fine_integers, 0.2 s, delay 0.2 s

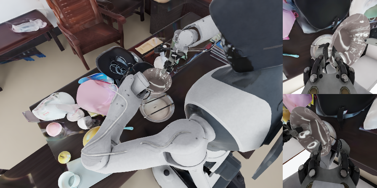R 372 -90 235, 11 46 -88, 16 -88 -44, 50. L 372 77 220, 26 -45 -85, -15 -89 42, 6. Camera 15 410 982, 38 -33 -87, -65 -76 0
37243,-8976,23471,-26594,-1774,-1994,4982,37183,7732,21979,26489,-1246,4067,641

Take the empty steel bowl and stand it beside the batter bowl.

37337,-8265,22292,-26573,-1801,-1973,4978,37165,7742,21974,26504,-1223,4071,0
